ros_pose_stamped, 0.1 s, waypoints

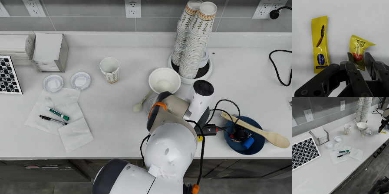R 510 -262 34, -2 1 -100, -7 100 1, 24. Camera 122 -73 1075, 46 -1 -89, 0 -100 1
pose: {position: {x: 0.5097, y: -0.2617, z: 0.0339}, orientation: {x: 0.034, y: -0.999, z: -0.004, w: 0.009}}
gripper: {position: 0.0238}

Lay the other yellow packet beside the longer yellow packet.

pose: {position: {x: 0.5081, y: -0.2715, z: 0.0278}, orientation: {x: 0.036, y: -0.999, z: 0.002, w: -0.002}}
gripper: {position: 0.0002}
